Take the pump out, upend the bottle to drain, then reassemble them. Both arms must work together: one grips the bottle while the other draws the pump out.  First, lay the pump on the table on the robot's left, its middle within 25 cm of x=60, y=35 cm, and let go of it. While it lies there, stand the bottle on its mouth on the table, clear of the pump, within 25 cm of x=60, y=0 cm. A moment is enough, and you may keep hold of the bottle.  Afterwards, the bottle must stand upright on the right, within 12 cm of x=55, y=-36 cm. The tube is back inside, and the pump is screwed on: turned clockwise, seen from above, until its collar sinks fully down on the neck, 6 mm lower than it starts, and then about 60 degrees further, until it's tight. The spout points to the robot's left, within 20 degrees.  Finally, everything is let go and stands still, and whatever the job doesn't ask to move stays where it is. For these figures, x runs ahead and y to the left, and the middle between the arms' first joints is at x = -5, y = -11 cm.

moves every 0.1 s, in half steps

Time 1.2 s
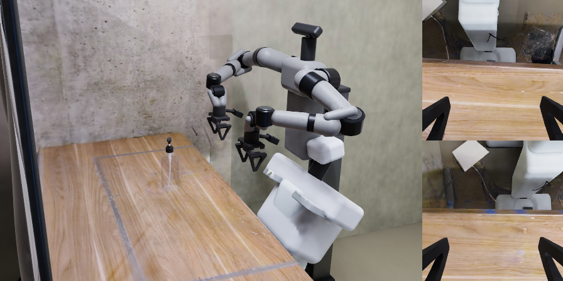C521 R506677735498600501535501406090e539605811 L534676649496600501537502407089e613620614

R497500497501506496500 L497498501501496496500
R498502493503512492500 L495498502503492492500
R492502482503526486500 L487496502508482484500e471482498
R489500472503536480500 L480492501510476478500e460478498
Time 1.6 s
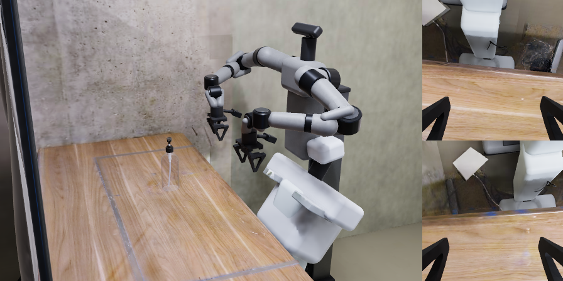C521 R505677733506600502522501402090e537607809 L534677649505600505545503411089e610619614

R481500465501548473500e473508469 L469482497511470474500
R480500461501552468500e472502466 L463478501516466474500
R470492459498554471500 L468486507521464472500e450476503
R473492456494554470500 L470486506521466472500e452464504
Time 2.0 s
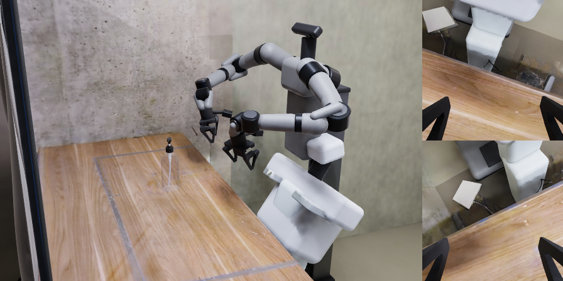C521 R500677726527596495483500401090e533609804 L528675649522595520565501424089e601616615

R481500459491554467500 L463478501522466476500
R480502461490554469500e488504485 L460478505525466479500
R481502459485556471500e491498488 L469486508528466476500
R479498458482556472500 L472490507529466474500e467486509
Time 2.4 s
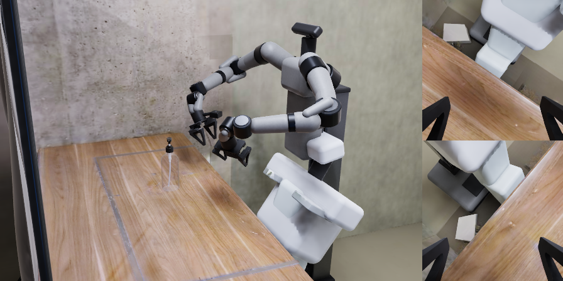C521 R496677719541587473446500416090e531611801 L521672649528586544583502444089e594613616

R475498459479554475500 L470486506529466479500
R476500459477556477500 L466482507530466483500
R482508462475556476500 L467486509533466485500
R481510465474556478500 L466486507533464485500e483498506
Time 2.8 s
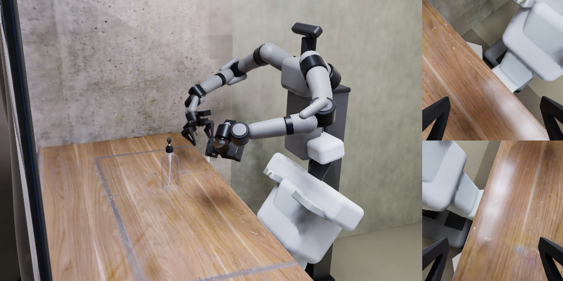C521 R490676710537573442417498444090e532614802 L514668650523571567594502466089e590613617

R477508468473556481500 L471492509535464485500e487496506
R482508468472556483500 L469492508536464490500
R482508468471554487500 L462482505536464496500
R481508470469554491500 L463486503536464496500
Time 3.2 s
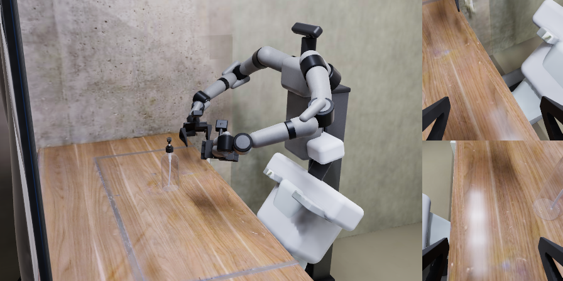C521 R483676702513555418402498483090e535618805 L507665651508551586599502490089e589614618

R481508470468556495500 L470498506538464495500
R482508468467556497500 L468494505539464497500
R482508468468554499500 L468492501538464501500e510520502
R481504463467554503500 L467492497535464502500e512520502
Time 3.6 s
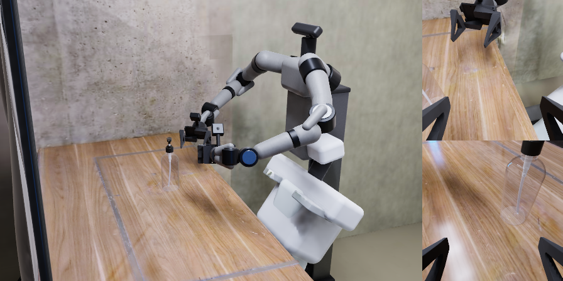C521 R477677697477536410403497524090e540627805 L500662651484527595599503515089e591620618

R483498458466552507500 L473496499535466504500
R485502458467552509500 L474496501536466507500
R489502466473542509500 L478496503530472507500
R493504472478532507500 L482492502521478506500
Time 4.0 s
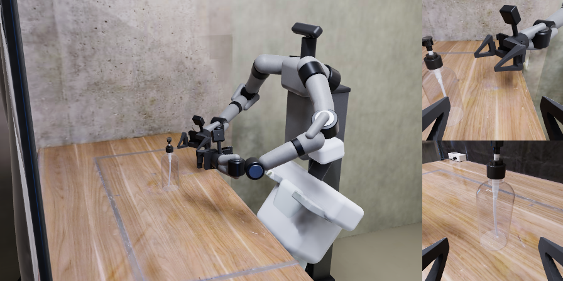C521 R473676691445515418416498555090e545643799 L495662651464506593593501536089e594625619

R495504483488520504500 L487492500513486505500
R502502488493510502500e526540482 L494494500508494503500
R504502495e521526490 L498498499
R508506496 L498498499
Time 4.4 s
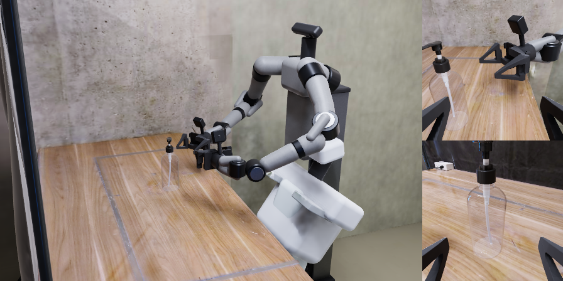C521 R471676690439510422421499562090e548649795 L494661651460502592592501540089e595626619

R508504495
R508502495
R508502495
R506502496
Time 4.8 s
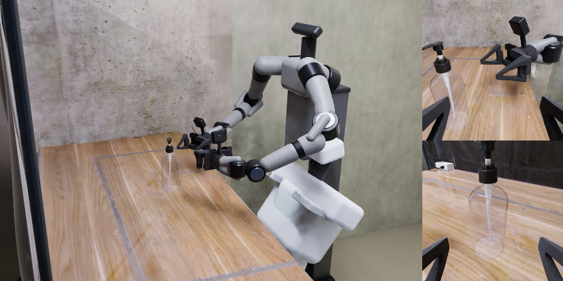C521 R472676690439510422421499561090e548649795 L494661651459501591591501541089e595626619

R503502497
hold
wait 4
R498508495
R493516489
